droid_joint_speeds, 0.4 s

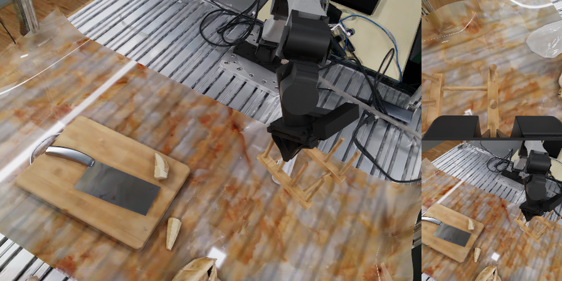R joints 22 128 134 -71 -23 -42, 443 221 189, 22 51 -83, 93 -37 2, 7. Camera 935 235 800, -56 -21 -80, -50 85 13

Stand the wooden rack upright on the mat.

[0.19, 0.05, -0.14, 0.33, 0.07, 0.25, 1.00]
